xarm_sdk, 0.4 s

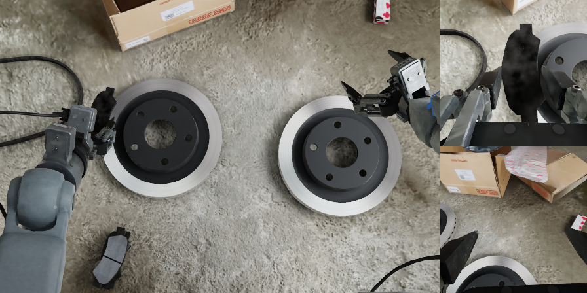R 423 -332 231, 79 22 -57, 26 -96 0, 101. L 518 146 99, 56 -34 -75, -51 -86 1, 47. Camera 135 28 1331, 20 -7 -98, -31 -95 0
right.set_servo_cartesian([422.5, -332.4, 231.0, 179.9, -55.1, 15.4])
right.set_gripper_position(850)
left.set_servo_cartesian([518.5, 145.5, 98.9, 179.4, -41.0, -30.0])
left.set_gripper_position(398)

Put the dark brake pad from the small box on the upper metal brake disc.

left.set_servo_cartesian([508.8, 153.1, 64.7, 180.3, -42.0, -30.1])
left.set_gripper_position(19)
